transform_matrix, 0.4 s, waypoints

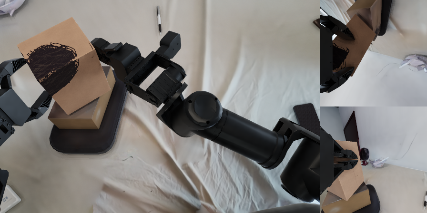R 580 112 329, 76 61 -25, -24 -10 -97, 5. L 540 252 321, 79 -52 -31, 46 18 87, 92. Camera 151 45 904, 37 -9 -92, -23 -97 0
right matrix: 0.608 -0.243 0.756 0.580 -0.790 -0.097 0.605 0.112 -0.074 -0.965 -0.251 0.329; gripper: 0.005
left matrix: 0.395 0.465 0.793 0.540 0.833 0.183 -0.522 0.252 -0.387 0.866 -0.315 0.321; gripper: 0.092

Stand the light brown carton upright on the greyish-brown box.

right matrix: 0.629 -0.239 0.739 0.572 -0.773 -0.095 0.627 0.127 -0.080 -0.966 -0.245 0.321
left matrix: 0.404 0.464 0.788 0.537 0.827 0.182 -0.531 0.253 -0.390 0.867 -0.310 0.313; gripper: 0.090
